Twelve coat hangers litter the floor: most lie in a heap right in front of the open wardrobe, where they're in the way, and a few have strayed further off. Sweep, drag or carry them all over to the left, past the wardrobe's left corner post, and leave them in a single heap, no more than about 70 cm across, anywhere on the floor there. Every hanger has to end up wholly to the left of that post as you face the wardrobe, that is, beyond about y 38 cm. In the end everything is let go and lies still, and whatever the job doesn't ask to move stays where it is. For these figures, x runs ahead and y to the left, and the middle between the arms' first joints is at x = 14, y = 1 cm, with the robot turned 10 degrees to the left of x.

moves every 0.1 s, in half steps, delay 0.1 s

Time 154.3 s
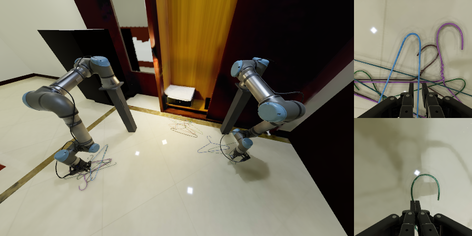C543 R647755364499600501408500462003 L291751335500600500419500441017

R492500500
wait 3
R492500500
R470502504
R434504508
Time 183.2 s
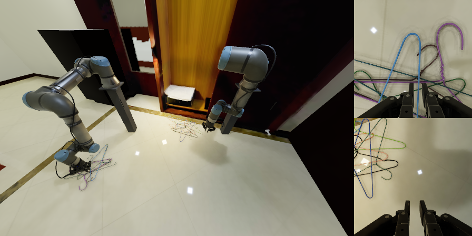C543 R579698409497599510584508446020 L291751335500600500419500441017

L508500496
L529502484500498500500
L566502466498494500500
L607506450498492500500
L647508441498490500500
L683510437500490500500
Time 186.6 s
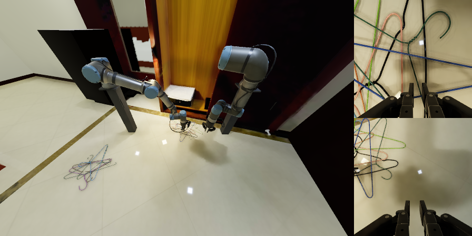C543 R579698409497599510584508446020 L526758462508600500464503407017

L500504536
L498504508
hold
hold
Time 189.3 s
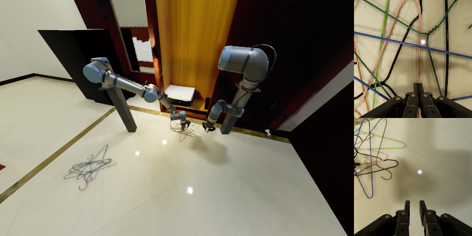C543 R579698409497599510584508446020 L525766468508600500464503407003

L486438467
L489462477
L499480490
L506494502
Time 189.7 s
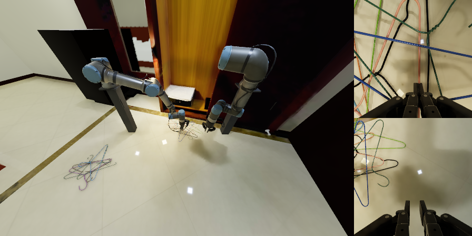C543 R579698409497599510584508446020 L521758463507600500464502407003

L504496502
L504496502
L506496502
L506496502
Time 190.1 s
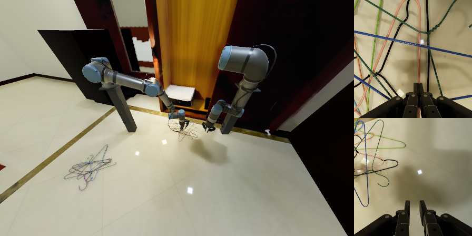C543 R579698409497599510584508446020 L522757463508600500464503407003

L504496502
hold
hold
hold
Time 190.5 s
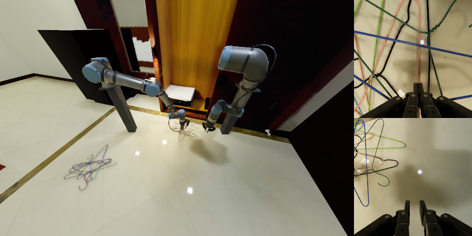C543 R579698409497599510584508446020 L522757463508600500464503407003

hold
L497502490500502500497
L492502464500506500497
L484504425500512500497
L471506382500520502497
L459504346500526500497
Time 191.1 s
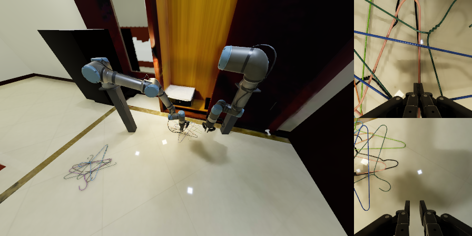C543 R579698409497599510584508446020 L520757455508600500460503408003

L441506313500532500497
L419506286500538500497
L396506266500542500497
L365506254500546500497
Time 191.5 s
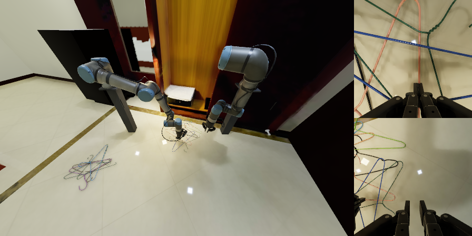C543 R579698409497599510584508446020 L509759422507600498442503418003

L335506247500550500497
L305506249500554500497
L366504342500536500497
L347504351500536500497
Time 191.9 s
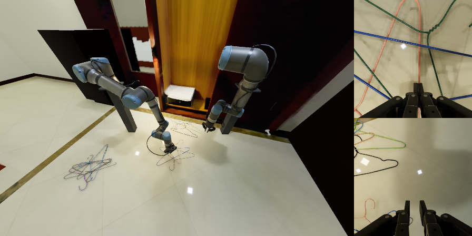C543 R579698409497599510584508446020 L480760379506600496420503440003

L312504345500542500497
L327502358500538500497
L314502377498540500497
L283500383498544500497
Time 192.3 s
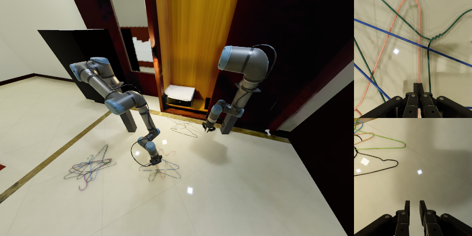C543 R579698409497599510584508446020 L451760354505600495409503459003

L299500396500540500497
L295500418500540500497
L270500432500544500497
L290500438500540500497
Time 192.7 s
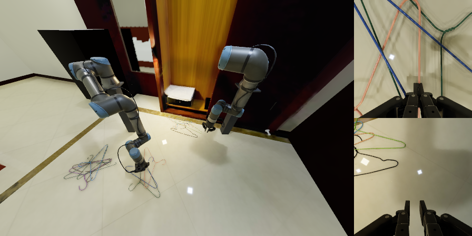C543 R579698409497599510584508446020 L422760340504600494403503478003

L291498460500538500497
L274496477500542500497
L295498482500538500497
L306498502500536500497
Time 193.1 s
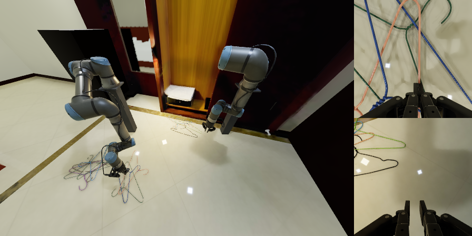C543 R579698409497599510584508446020 L379760330502600493400503506003

L297496518498538500497
L226496542500554500497
L251494559500550500497
L278494569500546500497
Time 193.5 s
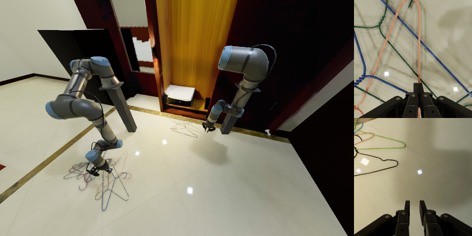C543 R579698409497599510584508446020 L340760333500600492405503531003

L306494576500540500497
L336494578500536500497
L364494574500530500497
L396494562500526500497
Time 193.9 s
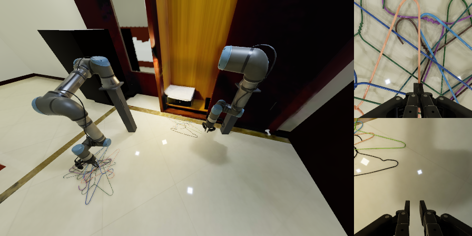C543 R579698409497599510584508446020 L301759348498600493418502557003

L425496547500518500497
L456498529500512500497
L479500513
L494500504
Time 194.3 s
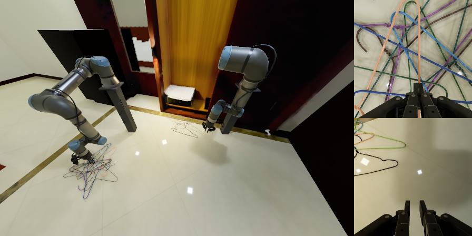C543 R579698409497599510584508446020 L288758355497600493425503566003

hold
hold
hold
hold
L457500513
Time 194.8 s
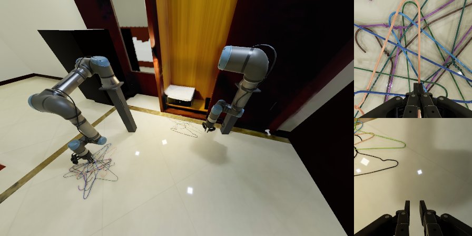C543 R579698409497599510584508446020 L288758356497600493425503566003

L369498548
L289496587
L303494592
L393496552
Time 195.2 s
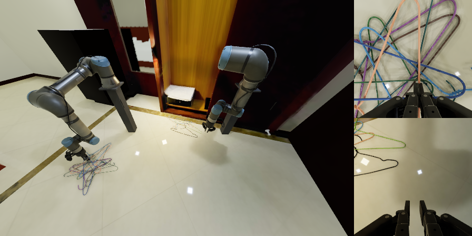C543 R579698409497599510584508446020 L264758365497600493425503566003

L471498516
hold
hold
hold
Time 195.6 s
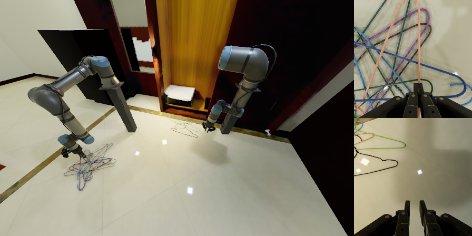C543 R579698409497599510584508446020 L255757370497600493425503566003

L500496498500500500514
L500492498500500500514
L500474498500500500514
L500460500
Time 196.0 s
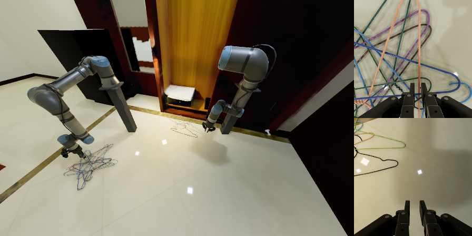C543 R579698409497599510584508446020 L255757369497600493425503566014

L523430481
L546414461
L540434464
L517472483
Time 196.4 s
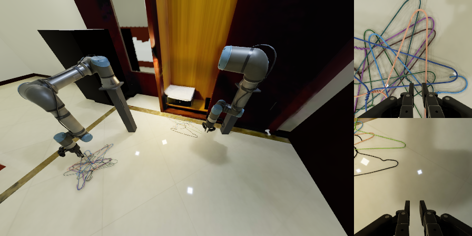C543 R579698409497599510584508446020 L260745366498600493425503566017

hold
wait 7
L504500498
L517502485500496500500
L538504466500490500500
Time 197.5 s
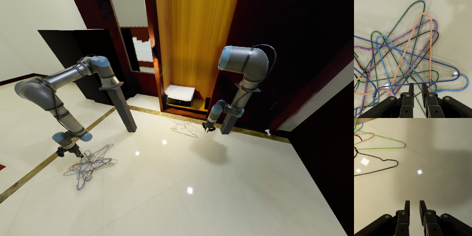C543 R579698409497599510584508446020 L262743364497600493425503566017

L563506446500484500500
L586508431500480500500
L609510417502476500500
L635514408502472500500
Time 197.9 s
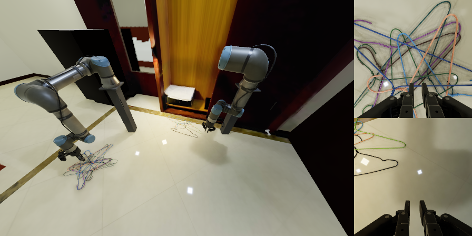C543 R579698409497599510584508446020 L273744354498600493419503558017

L661514404502470500500
L687516407500466498500
L711516411502462498500
L736518420502458498500
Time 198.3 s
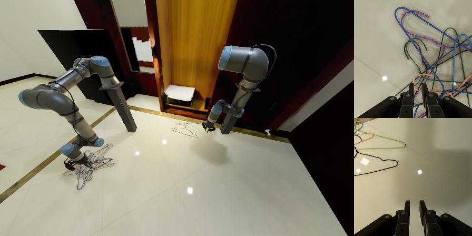C543 R579698409497599510584508446020 L302746337500600493409503542017

L758518433502456500500
L780518453502454500500
L797518476502452500500
L809518506502450500500
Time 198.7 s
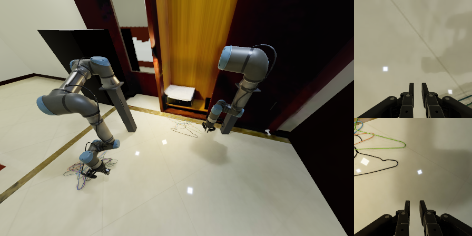C543 R579698409497599510584508446020 L342749326502600494402503519017

L701512512502468500500
L706512534502466502500
L732514558502462502500
L712512556500466500500
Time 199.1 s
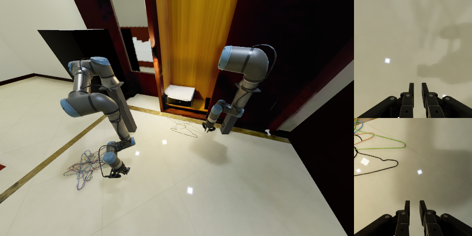C543 R579698409497599510584508446020 L391752329502600496400502492017

L705512578502466500500
L721512607502462500500
L700512600502466502500
L687510619500466502500
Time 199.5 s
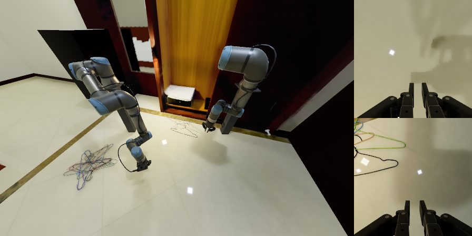C543 R579698409497599510584508446020 L427754341503600497404502471017

L697510651502462502500
L678510638502464500500
L661510653502466500500
L661510685500464502500
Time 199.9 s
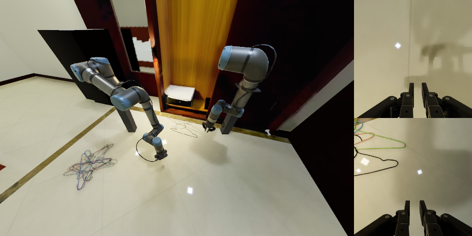C543 R579698409497599510584508446020 L464756367503600499414502449017

L646508670500468502500
L623508675500468502500
L616508699500464502500
L605508684500468502500
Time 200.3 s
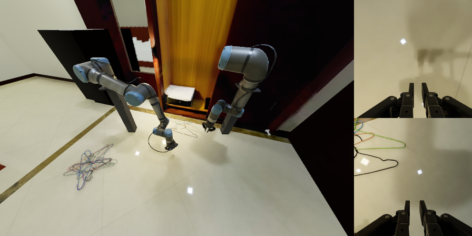C543 R579698409497599510584508446020 L489757398502600499426501433017

L585506683500470502500
L574508702500468502500
L591510783500456502500
L562508771500460502500
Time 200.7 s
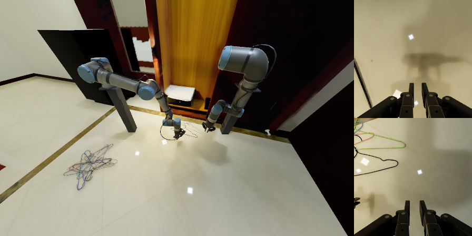C543 R579698409497599510584508446020 L504758430501600500440501420017

L541506754500464502500
L520506733500466502500
L506506710500470502500
L495506685500472502500
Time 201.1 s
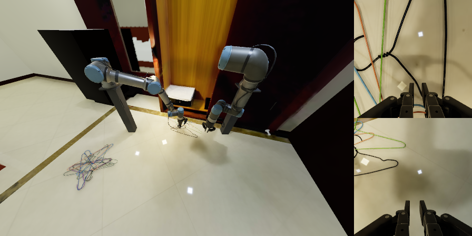C543 R579698409497599510584508446020 L514760476500600500460500408017

L489504657500478500500
L485502625500482500500
L485502591500488500500
L491502553500492502500
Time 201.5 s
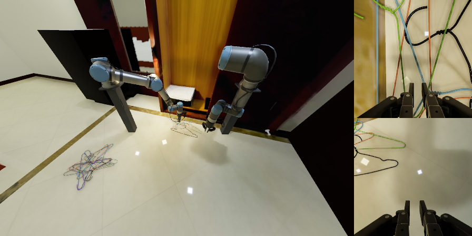C543 R579698409497599510584508446020 L512760507500600500475500403017

L495502524
L498500506
hold
hold
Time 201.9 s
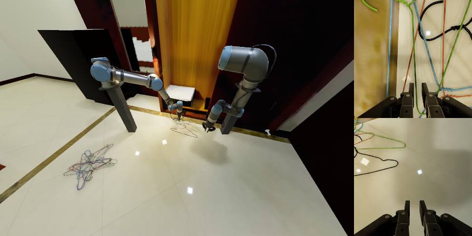C543 R579698409497599510584508446020 L511761512500600500477500403017

hold
L496514504500496500500
L491540511500492500500
L487550511500490500500
L490534507500494500500
L496510500
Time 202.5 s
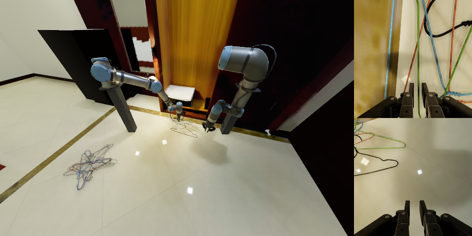C543 R579698409497599510584508446020 L510766513500600500482500402017

hold
hold
hold
L500500500500500500483
L500500500500500500483
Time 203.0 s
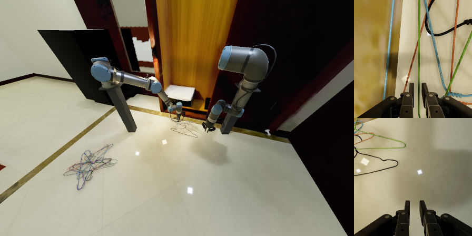C543 R579698409497599510584508446020 L510767513500600500482500402016

L500500500500500500484
hold
L495478490
L493456480
